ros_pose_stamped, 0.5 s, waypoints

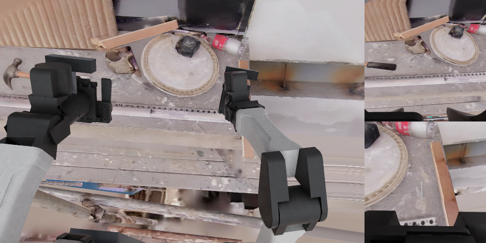R 476 -158 59, 69 -9 -72, -13 -99 1, 30. L 340 217 240, 76 -3 -65, -4 -100 0, 74. Camera 24 -22 813, 46 2 -89, 8 -100 1
right_pose: {position: {x: 0.4763, y: -0.1577, z: 0.0594}, orientation: {x: 0.925, y: -0.057, z: 0.375, w: 0.028}}
right_gripper: {position: 0.0299}
left_pose: {position: {x: 0.3402, y: 0.2167, z: 0.2400}, orientation: {x: 0.907, y: -0.019, z: 0.420, w: 0.010}}
left_gripper: {position: 0.0739}

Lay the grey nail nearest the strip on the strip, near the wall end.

right_pose: {position: {x: 0.5458, y: -0.1549, z: 0.0613}, orientation: {x: 0.922, y: -0.053, z: 0.382, w: 0.020}}
left_pose: {position: {x: 0.3401, y: 0.2167, z: 0.2397}, orientation: {x: 0.907, y: -0.019, z: 0.420, w: 0.010}}
